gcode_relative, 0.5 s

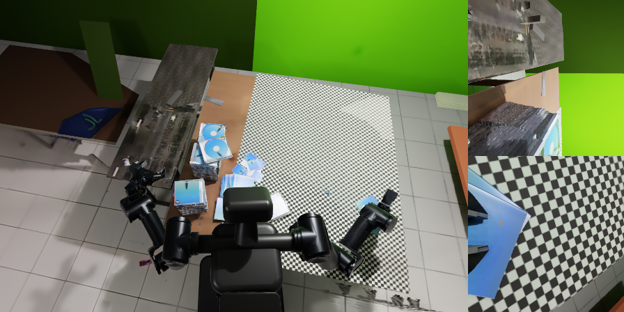R 251 -713 22, 45 -35 -82, -59 -81 2, 29. L 464 429 183, 88 -38 -27, -39 -92 1, 107. Camera -170 34 1365, 49 0 -87, -2 -100 -1

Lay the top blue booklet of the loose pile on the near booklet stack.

T1 G91 G1 X-20.2 Y16.8 Z-0.4 A-0.1 B0.1 C6.9 S28.4
